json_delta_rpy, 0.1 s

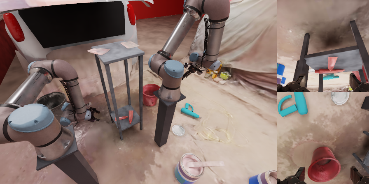R 224 -758 522, 37 24 -89, -25 96 16, 88. L 387 107 295, -27 -75 -60, 94 -34 0, 87. Camera -452 149 1213, 67 -38 -64, -50 -86 -2

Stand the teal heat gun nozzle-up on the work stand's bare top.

{"right": {"position": {"x": -9.7, "y": -12.6, "z": -23.6}, "rotation": {"roll": 0.1, "pitch": 0.7, "yaw": 0.7}}, "left": {"position": {"x": 0.3, "y": 1.1, "z": 0.3}}}
